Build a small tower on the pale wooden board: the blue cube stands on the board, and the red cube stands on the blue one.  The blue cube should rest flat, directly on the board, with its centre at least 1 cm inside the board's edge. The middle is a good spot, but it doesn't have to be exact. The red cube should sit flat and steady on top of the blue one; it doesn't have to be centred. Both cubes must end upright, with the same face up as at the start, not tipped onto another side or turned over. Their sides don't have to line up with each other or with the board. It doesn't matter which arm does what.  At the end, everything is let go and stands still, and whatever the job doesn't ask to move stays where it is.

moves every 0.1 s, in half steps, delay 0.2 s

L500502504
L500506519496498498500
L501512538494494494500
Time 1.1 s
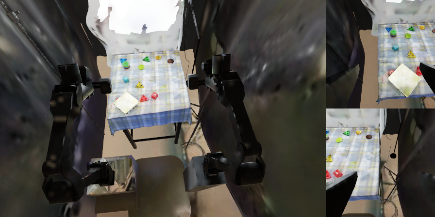C561 R545648367492565575599499511087 L422645357493562578600500509086

L502518558493490493500
L507528574490488492500
L509540587487486492500
L513552597486484493500
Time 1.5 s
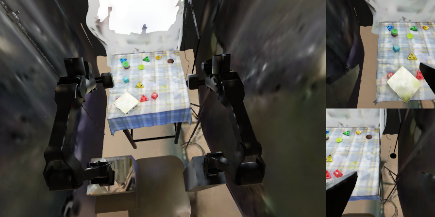C561 R545648367492566575599499511087 L422649368491567574599497515086

L519568602486484493500
L524582603486482493500
L530594602487482494500
L531604596488480496500
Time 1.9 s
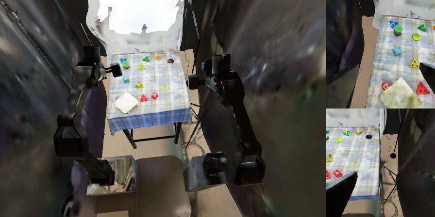C561 R545648367492566575599499511087 L425661385487574566597495525086

L535608587489482498500
L535612575490482499500
L535608561490484499500
L532598549493486500500
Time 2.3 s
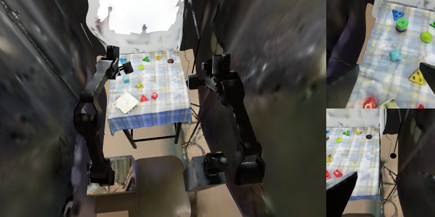C561 R545648367492566575599499511087 L432683403480580557593497538086

L527584535496490500500
L520562523496492500500
L509536513
L506512506
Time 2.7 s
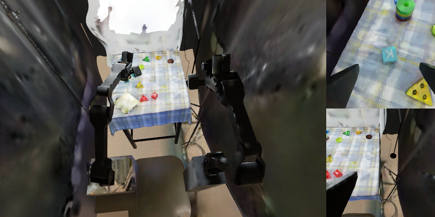C561 R545648367492566575599499511087 L439705412474583550589500546086

hold
hold
hold
hold
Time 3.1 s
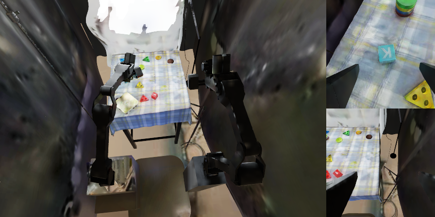C561 R545648367492566575599499511087 L439706412474583549588500547086

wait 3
L495508508500500500477
L493518514500500500477
L491524515500500500491
L491524515501500502509
L493514512
L496512512
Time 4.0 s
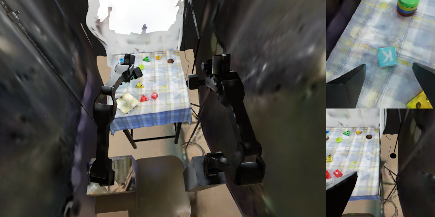C561 R545648367492566575599499511087 L438710414474583549588500547064

L494516513
L491520515
L492520513
L493514512
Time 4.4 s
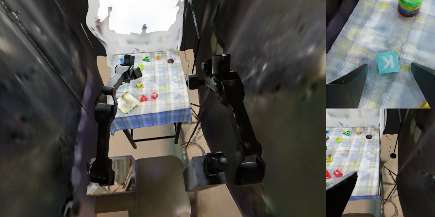C561 R545648367492566575599499511087 L436714417473582550588500547062

L497508507
L498504504500502500460
L498502501500502500460
L500502500500502500460
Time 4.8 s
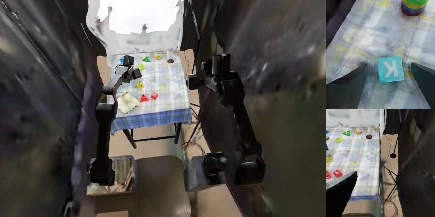C561 R545648367492566575599499511087 L435716419473582550588500547047

L502500499500500500473
L500500500500500500476
L502500499500500500477
L497500499498500501477
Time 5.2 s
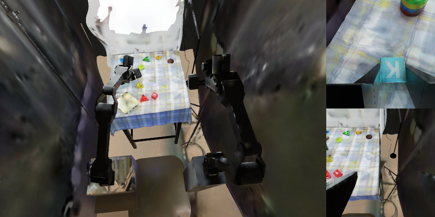C561 R545648367492566575599499511087 L435716419474582550589500546024

L501486497
L501474494
L503470493
L501470494
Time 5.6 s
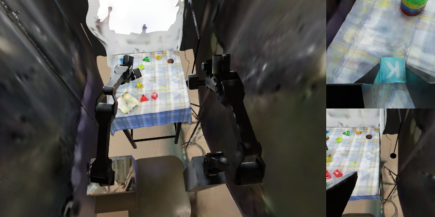C561 R545648367492566575599499511087 L435714418474583549589501546024

L500470493
L498476494
L499486498
hold
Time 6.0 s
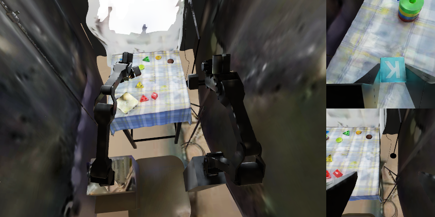C561 R545648367492566575599499511087 L435709417474583550589501546024

hold
L499504498
hold
hold
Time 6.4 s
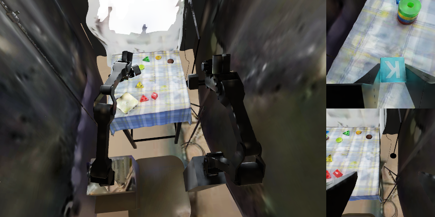C561 R545648367492566575599499511087 L435708417474583550589500546024

hold
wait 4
L501498497
L505492492500506500490
L505490482500510500490
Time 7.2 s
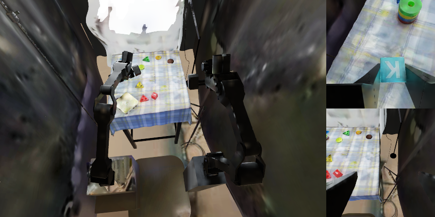C561 R545648367492566575599499511087 L435708417474583550589501546024

L506484472497514499490
L509482463497518499490
L512480452497522499490
L510482441497524499490
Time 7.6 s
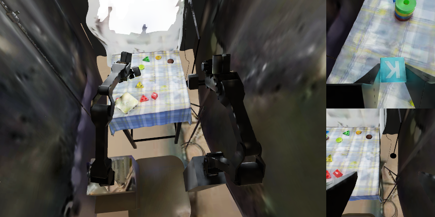C561 R545648367492566575599499511087 L437704412479583551592500538024

L511482433497526499490
L511484429498528501490
L512488423498530501490
L511494417500528500490
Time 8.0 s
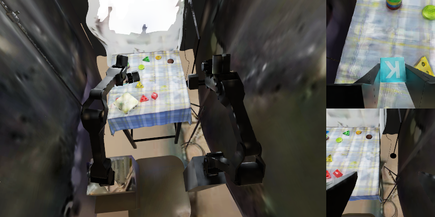C561 R545648367492566575599499511087 L438700401487584553597500524024

L512500416500526500490
L512502419501526502490
L510506424501524502490
L509508432503522501490
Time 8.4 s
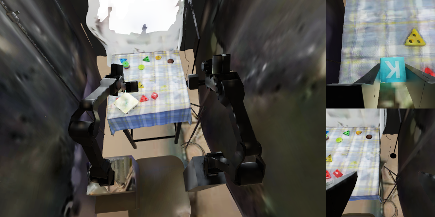C561 R545648367492566575599499511087 L440697383499584554600500503024

L508510442503518501490
L506508458500512500490
L503506475500508500490
L501502490
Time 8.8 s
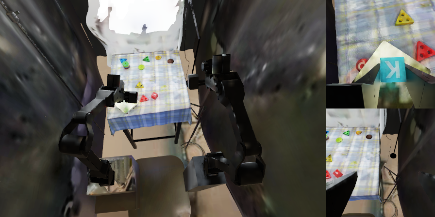C561 R545648367492566575599499511087 L442698372505583556600499491024

hold
hold
hold
hold
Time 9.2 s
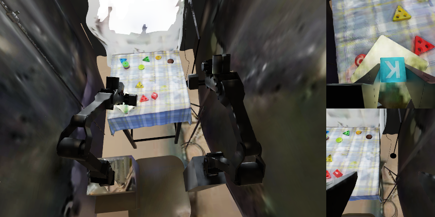C561 R545648367492566575599499511087 L442698370507583556599499489024

L502512499
L502524499
L505532497
L506526498
L504514500500500500529
L502504499500500500529
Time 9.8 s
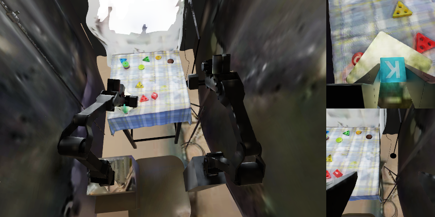C561 R545648367492566575599499511087 L443703370507583556599499488024

L499502498500500500526
L501502497500500500505
L500502500
L502502499
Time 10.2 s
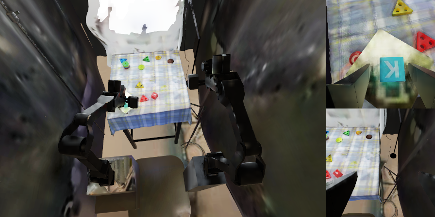C561 R545648367492566575599499511087 L443704370507583556599499488053

hold
hold
L499488498500500500513
L500476496500500500513
L501468497500500500505
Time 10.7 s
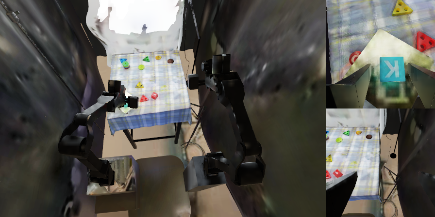C561 R545648367492566575599499511087 L443703370507583556599499488056

L501468497
L501470497
L500470496
L498470497
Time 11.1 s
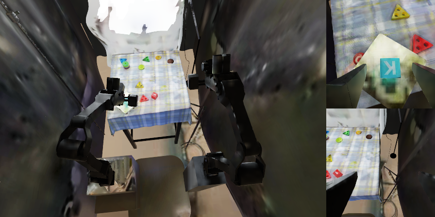C561 R545648367492566575599499511087 L443697369507583556599499488064

L499472498
L502484499
L500496500
hold
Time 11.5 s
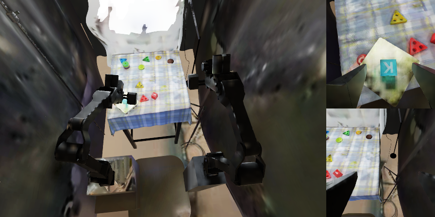C561 R545648367492566575599499511087 L443692368507583556599499488064

hold
L521504510503508501500
L574518538504526500500
L642536561509546496500
L680552560512558497500
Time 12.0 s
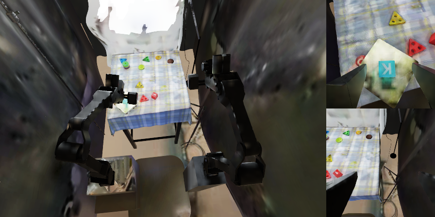C561 R545648367492566575599499511087 L446693370509582556599499485064

L678554542512554497500
L624540522508536497500
L552518507503516498500
L511502502
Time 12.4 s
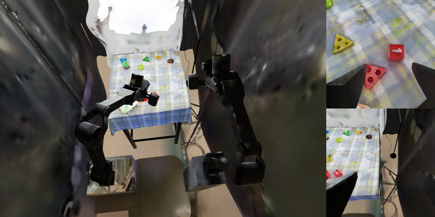C561 R545648367492566575599499511087 L478703379531578554587499451064

hold
hold
hold
hold
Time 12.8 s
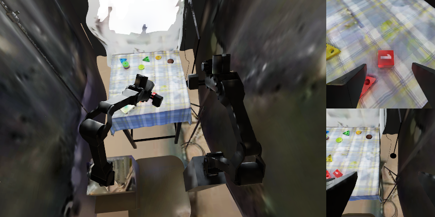C561 R545648367492566575599499511087 L481705380534577554585499448064

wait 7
L503510505500500500495
L505520511500500500495
L507526515
L505524516
L504518509
L503518512501502502500
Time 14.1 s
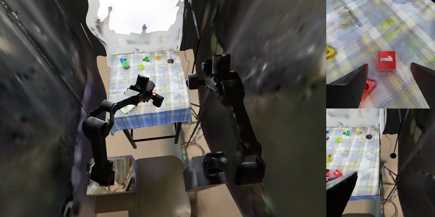C561 R545648367492566575599499511087 L483709382534577554585499448060

L504518514
L504522514
L505518511
L504516509
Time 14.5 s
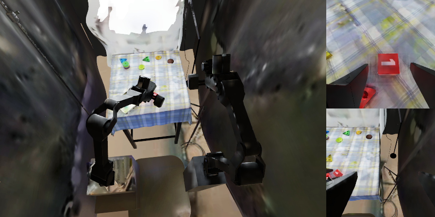C561 R545648367492566575599499511087 L483713384534577553585500447060

L503512508
L502506503500502500460
L499502503500500500460
L501498502502500499460
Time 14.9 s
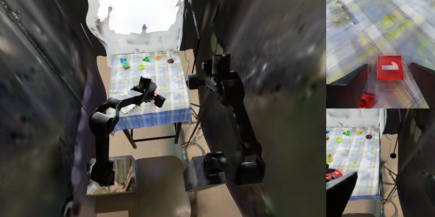C561 R545648367492566575599499511087 L484716386534578553585500447044

L498498501500500500474
L499500498500500500476
L498498501500500500476
L500502500500500500476
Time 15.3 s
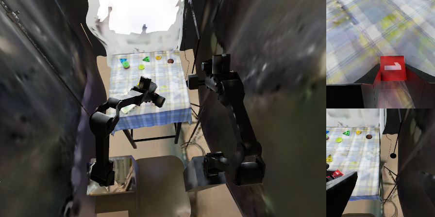C561 R545648367492566575599499511087 L484716386534577553585500447024

L500488500
L499476498
L500470500
L501468502
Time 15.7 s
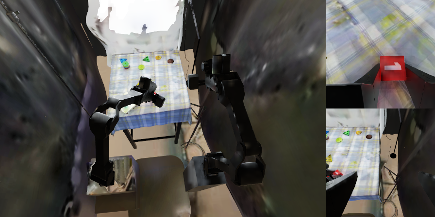C561 R545648367492566575599499511087 L484715386534578553585500447024

L500468500
L500474500
L498486501
L500496500
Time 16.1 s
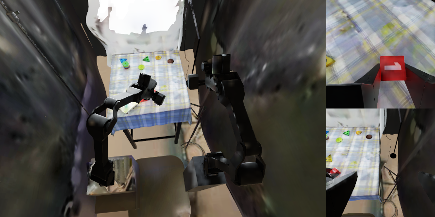C561 R545648367492566575599499511087 L484709386534577553585500447024

hold
hold
L481490496500494500490
L431466485500480500490
L371440467500462500490
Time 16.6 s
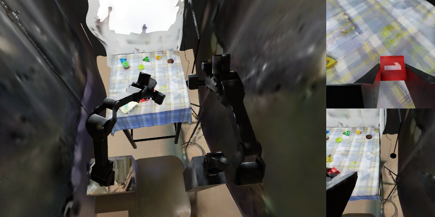C561 R545648367492566575599499511087 L483707385534577554585500447024

L334432443499450498490
L335440426499448498490
L365458423500454500490
L414476444500470500490
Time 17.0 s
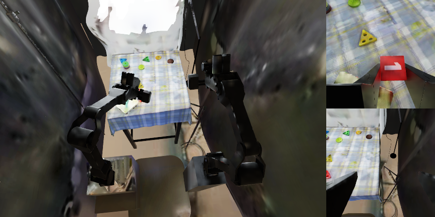C561 R545648367492566575599499511087 L458696378519577561596500471024

L468490476502488499490
L492498495
hold
hold
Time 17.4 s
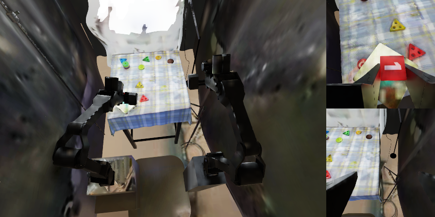C561 R545648367492566575599499511087 L443691369507577563599500489024

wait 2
L498510501
L494518506498502501490
L495526503
L498524504
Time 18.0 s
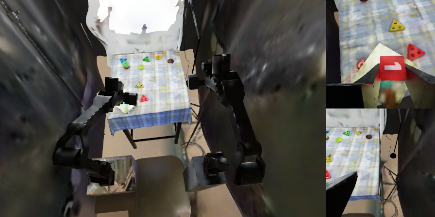C561 R545648367492566575599499511087 L443692370508577563599500489024

L501516502500500500528
L500506500500500500528
L498500501500500500526
L500500500500500500505
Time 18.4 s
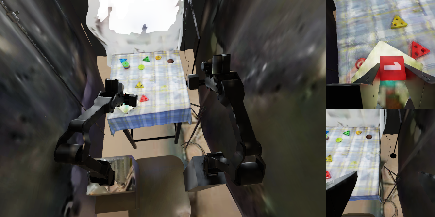C561 R545648367492566575599499511087 L443695370508577563599500488036

hold
hold
hold
hold
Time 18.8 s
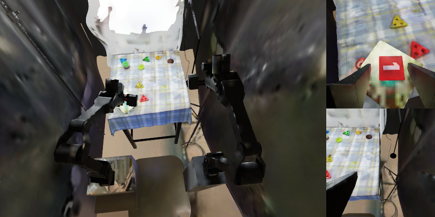C561 R545648367492566575599499511087 L443696370508577563599500488052

L498490494500500500534
L497482485500500500534
L497476481500500500520
L499478479
L499478479
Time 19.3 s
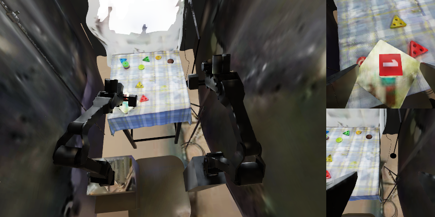C561 R545648367492566575599499511087 L443693368508577563599500488087

L497478481
L496482483
L498484482
L497482481
